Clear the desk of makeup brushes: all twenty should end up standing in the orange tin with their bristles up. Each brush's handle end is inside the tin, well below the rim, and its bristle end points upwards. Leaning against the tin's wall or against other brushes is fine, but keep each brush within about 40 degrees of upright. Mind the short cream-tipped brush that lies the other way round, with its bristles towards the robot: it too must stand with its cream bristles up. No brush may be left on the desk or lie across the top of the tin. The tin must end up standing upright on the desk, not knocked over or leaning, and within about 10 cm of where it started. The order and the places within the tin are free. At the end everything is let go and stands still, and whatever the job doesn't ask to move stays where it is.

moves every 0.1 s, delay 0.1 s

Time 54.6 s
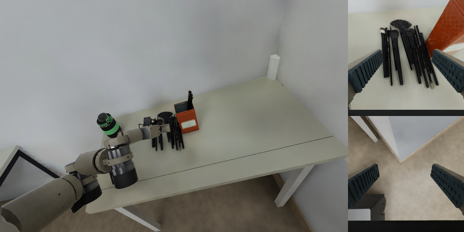C544 R619710229522591535587498451077e579629142 L448635365504576565600497498074e391610314 E532550

L485513497488489502500e513501500
L493507498494495501500
L499501500
hold
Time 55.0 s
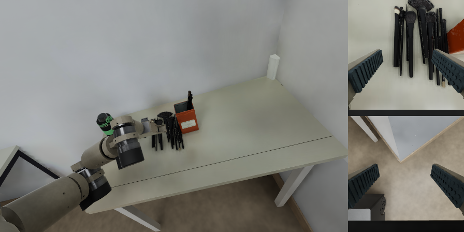C544 R619710229522591535587498451077e579629142 L442640364494585553599500512074e396610314 E532550

hold
hold
hold
L502505496491500499460
L504509493482500498460
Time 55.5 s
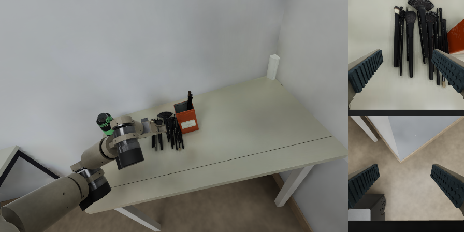C544 R619710230522591535587498451077e579629142 L442641363494586550599500512070e397609315 E532550

L508515489471500496460
L510520484461500495474
L508519490473499496488
L505518496487499498500e500492507
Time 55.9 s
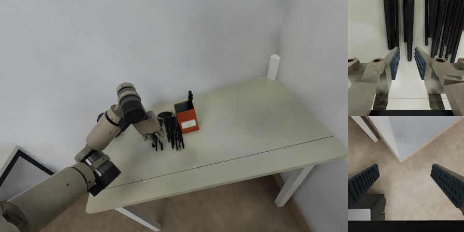C544 R619710229522591535587498451077e579629142 L445648358498600508599501512023e402604320 E532550

L501511497494500499500e496496504
L499501501
hold
hold
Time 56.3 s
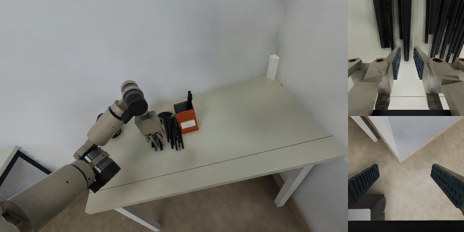C544 R619710229522591535587498451077e579629142 L446652357500600500599500512021e402602322 E532550

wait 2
L499504500
L499508500
L499508499
L499506499
L500505500
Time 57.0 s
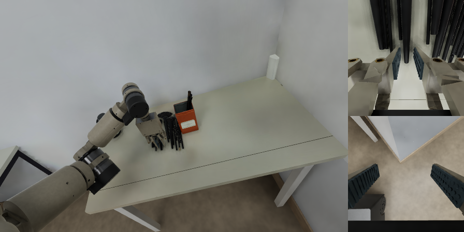C544 R619710229522591535587498451077e579629142 L446654357500600500599500512021e401603321 E532550

L500504500
L499502500500500500479
L500501500500500500479
L500500499500500500489
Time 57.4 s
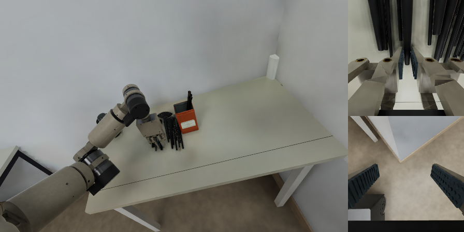C544 R619710229522591535587498451077e579629142 L445656357500600500599500512010e401603321 E532550

L500500499500500500491
L501494492500499500491
L502488484500499500491
L505492465
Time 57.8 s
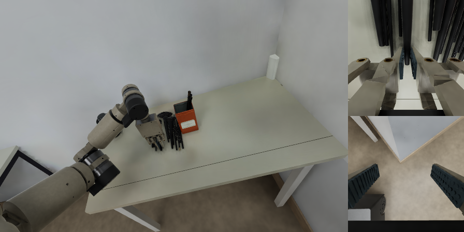C544 R619710229522591535587498451077e579629142 L446654354500600500599500513010e401604320 E532550

L507498449
L508501445
L508501444e499514484
L506502453e496508490
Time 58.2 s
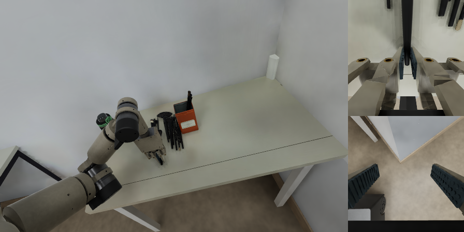C544 R619710229522591535587498451077e579629142 L448652333500600500599500513010e403611313 E532550

L503503464
L503506478
L502509489
L500505496500500500523e491496506
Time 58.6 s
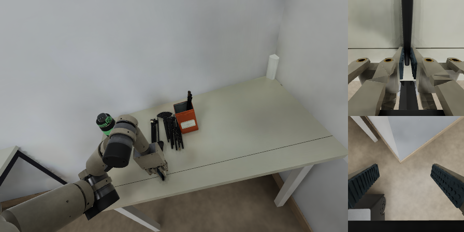C544 R619710229522591535587498451077e579629142 L450654320500600500599500513010e402614309 E532550

L499500499500500500523e491492511
L498494509501500501518
L498491516
L496494533
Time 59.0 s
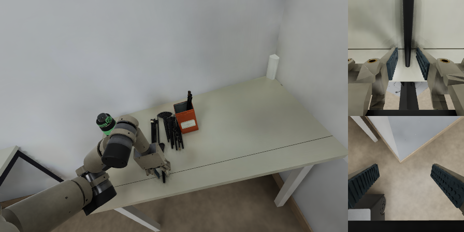C544 R619710229522591535587498451077e579629142 L450654322500600500599500513030e400611312 E532550

L494498548e484477525
L494498540e486479521
L495498528
L498500512
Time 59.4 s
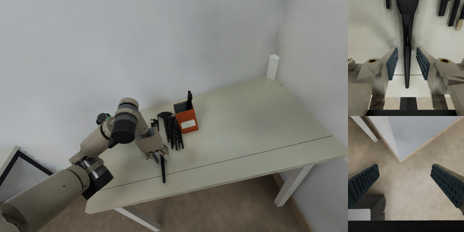C544 R619710229522591535587498451077e579629142 L448653338500600500599500512030e396605319 E532550

L499500503
hold
hold
L499501511500500500508
L497502522500500500508
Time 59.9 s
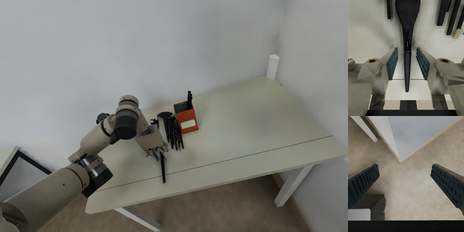C544 R619710229522591535587498451077e579629142 L447653341500600500599500513031e396603321 E532550

L497503520500500500506
L498504515
L498505508
L499506502
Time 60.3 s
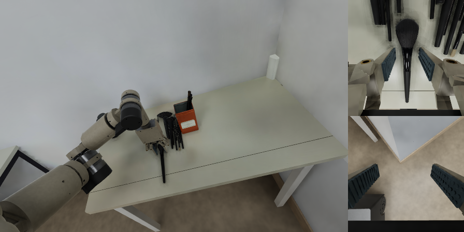C544 R619710229522591535587498451077e579629142 L447654348500600500599500512038e395601322 E532550

L500504500500500500461
L500501499500500500461
L500500499500500500474
L500500500500500500487
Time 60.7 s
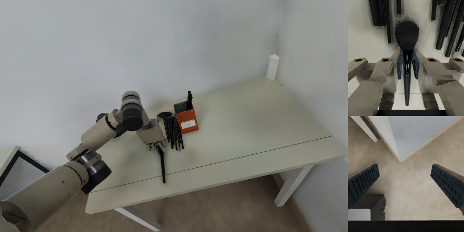C544 R619710229522591535587498451077e579629142 L447656348500600500599500512013e395601322 E532550

L500487499500500500487
L500474498500500500487
L506456504507502500490
L510442509513504500490
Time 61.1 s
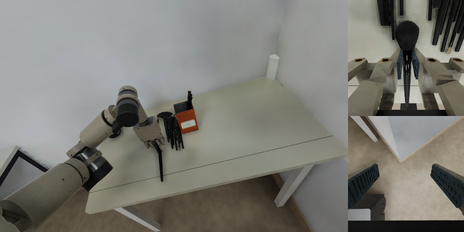C544 R619710229522591535587498451077e579629142 L446647348499600502599501512013e397598324 E532550

L514439513518505500490e513468518
L516441516521505500490e512464518
L515443518522506500490
L517443517523507500490
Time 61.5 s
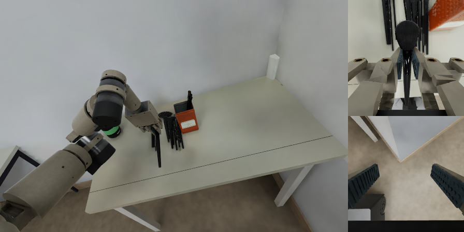C544 R619710229522591535587498451077e579629142 L452622354500596529600499504013e403586331 E532550

L520447518525508499490
L522450519527510497490e501468510
L525457520529513496490e490475508
L525462522530515496490
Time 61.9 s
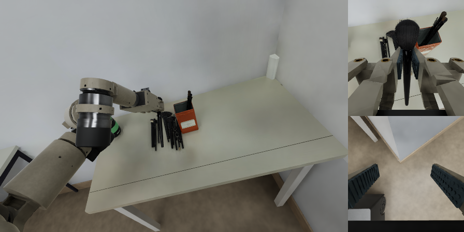C544 R619710229522591535587498451077e579629142 L461600362510577564599496489013e406575334 E532550

L527471521531517495490
L528476521532518494490
L527483521532518494490
L528488521532519493490
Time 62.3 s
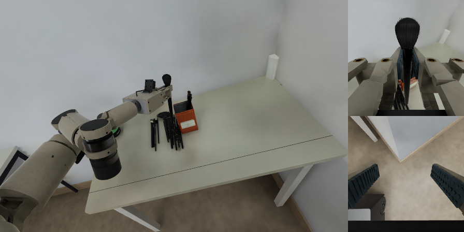C544 R619710229522591535587498451077e579629142 L475586372536536586592499462013e394577334 E532550

L520494515523514496490e458514489
L510498511515508498490
L505499506508504499490
L499502502
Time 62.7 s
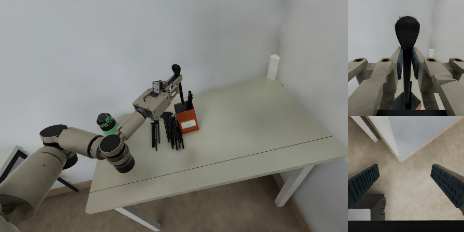C544 R619710229522591535587498451077e579629142 L483582377554506584584508446013e379584330 E532550

hold
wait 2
L500513499
L501525499
L500538499
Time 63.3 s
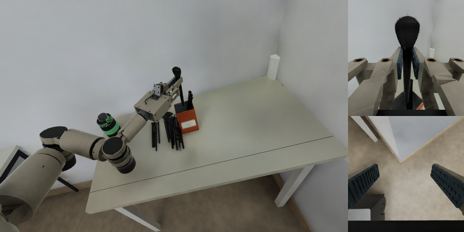C544 R619710229522591535587498451077e579629142 L483586378554505584584508446013e379586329 E532550

L500546499
L501547498
L502544498
L504534499500500503490
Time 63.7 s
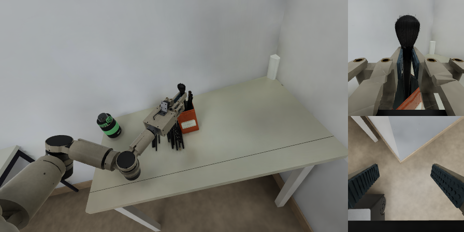C544 R619710229522591535587498451077e579629142 L483604377554505584584508446013e379593326 E532550

L506526499500500505490
L506520500500500504490
L506518500499500504490
L504510500499500502520
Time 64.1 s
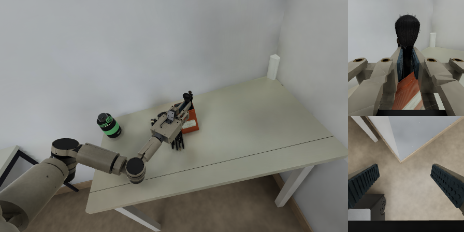C544 R619710229522591535587498451077e579629142 L485614377554508584583513446013e381596324 E532550

L501502500500500501520
L500500500500500500516
hold
hold
